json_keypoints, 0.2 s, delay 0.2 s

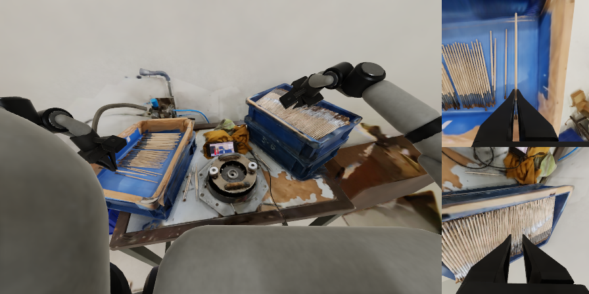R 611 -220 290, 47 10 -88, 74 50 45, 20. L 363 410 203, -17 -25 -95, -97 21 11, 4. Base. Camera 66 60 607, 70 1 -71, 1 -100 0
{"right": {"points": [554.7, -231.9, 395.4, 596.2, -230.2, 281.0, 625.8, -210.3, 299.1]}, "left": {"points": [383.3, 439.5, 317.9, 351.9, 412.1, 204.7, 374.8, 407.0, 202.1]}, "base": [0.0, 0.0, 0.000]}

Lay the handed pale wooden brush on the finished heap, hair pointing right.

{"right": {"points": [530.8, -210.3, 398.3, 569.6, -200.4, 283.3, 596.9, -175.6, 302.1]}, "left": {"points": [395.2, 418.6, 359.4, 367.2, 393.2, 245.1, 385.9, 386.3, 243.8]}}
